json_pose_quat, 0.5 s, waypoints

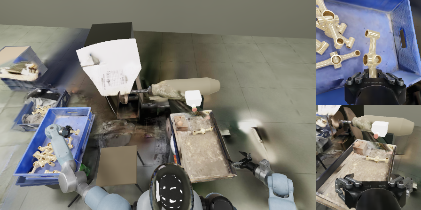R 294 -450 721, 75 31 -58, 37 -93 -1, 104. L 636 707 597, 50 10 -86, 86 -21 47, 21. Camera -71 34 1744, 63 -3 -78, -8 -100 -2
{"right": {"position": [0.294, -0.450, 0.721], "rotation": [0.093, -0.875, -0.166, -0.446], "gripper": 0.104}, "left": {"position": [0.636, 0.707, 0.597], "rotation": [0.124, 0.742, 0.617, 0.233], "gripper": 0.021}}

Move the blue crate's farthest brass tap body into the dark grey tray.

{"left": {"position": [0.640, 0.709, 0.645], "rotation": [0.134, 0.741, 0.610, 0.247], "gripper": 0.000}}
